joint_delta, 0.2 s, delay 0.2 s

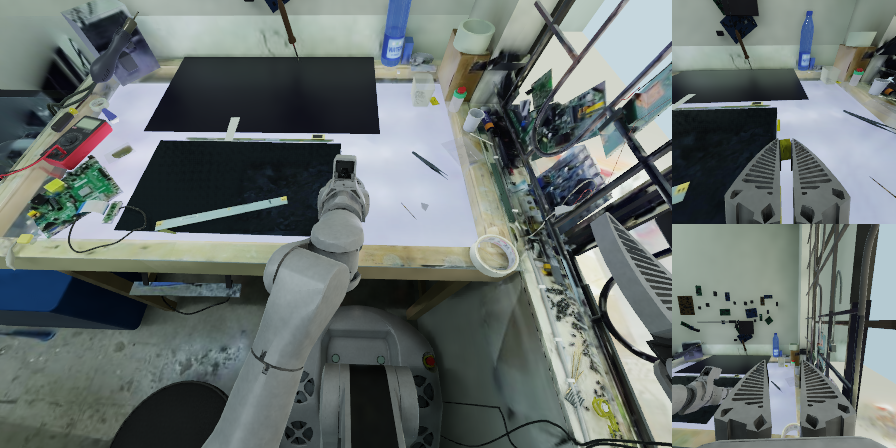R joints -147 -2 10 -168 10 -5 5, 374 -227 312, 99 9 -7, 9 -100 0, 59. L joints 66 -1 20 -108 -16 53 27, 652 67 33, 83 -4 -56, -5 -100 0, 19. Camera 233 75 551, 49 2 -87, 4 -100 -1

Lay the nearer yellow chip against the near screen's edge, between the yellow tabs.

R500500500500500500500501 L500506500521500477492495
